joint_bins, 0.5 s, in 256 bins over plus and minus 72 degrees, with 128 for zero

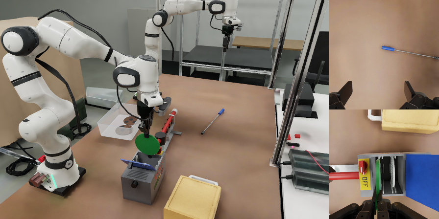R joints -4 -23 28 -142 12 119 11, 369 -357 275, -1 0 -100, 6 -100 0, 7. L joints 9 5 -12 -84 2 90 0, 584 517 483, 1 0 -100, -2 -100 -1, 90. Camera 767 -1175 890, -31 83 -47, 94 35 0

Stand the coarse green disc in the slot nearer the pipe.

128 134 132 122 125 139 132 1 128 128 128 128 128 128 128 255
